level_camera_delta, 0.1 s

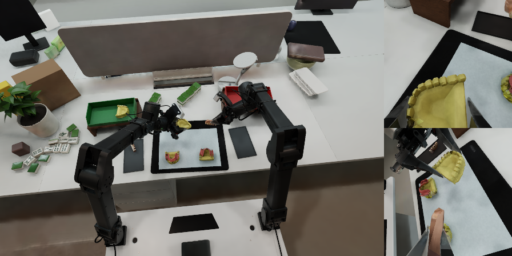R 86 718 489, -81 57 -10, 26 51 82, 14. L -66 775 511, 69 61 38, 49 0 -87, 58. Camera 887, -1 84 54, 100 2 0

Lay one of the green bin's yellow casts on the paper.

R500500500500500500496 L534508494501517499494
